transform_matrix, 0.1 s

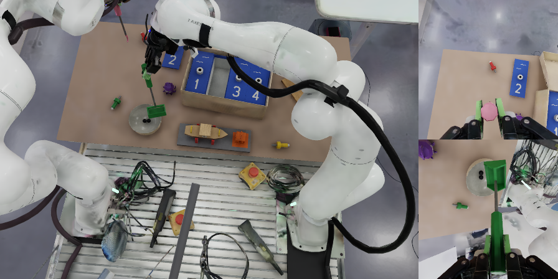R 319 207 278, -38 39 -84, -92 -27 30, 19. L 490 312 396, 54 12 -84, 20 -98 -1, 19. Camera -248 -25 1162, 37 1 -93, 8 -100 1
right matrix: 0.108 -0.917 -0.383 0.319 -0.882 -0.267 0.390 0.207 -0.460 0.295 -0.838 0.278; gripper: 0.019
left matrix: 0.820 0.201 0.535 0.490 0.163 -0.980 0.119 0.312 0.548 -0.010 -0.836 0.396; gripper: 0.019

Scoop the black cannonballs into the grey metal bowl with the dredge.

right matrix: 0.287 -0.889 -0.357 0.328 -0.854 -0.407 0.325 0.158 -0.434 0.212 -0.876 0.298; gripper: 0.000
left matrix: 0.820 0.200 0.536 0.490 0.163 -0.980 0.117 0.312 0.549 -0.009 -0.836 0.396; gripper: 0.000
